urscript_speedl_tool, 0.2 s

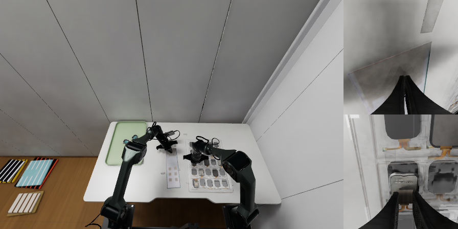R 170 945 381, 0 100 -1, 100 0 -2, 15. L 10 960 467, 46 85 -26, 88 -47 5, 0. Camera 977, 1 76 65, 100 -1 0

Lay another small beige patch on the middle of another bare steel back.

speedl(in_tool([0.001, -0.003, 0.001, 0.00, 0.00, 0.00]), a=5) # right
rq_move(228) # right
speedl(in_tool([0.000, -0.002, -0.001, 0.02, 0.00, -0.01]), a=5) # left
rq_move(255) # left
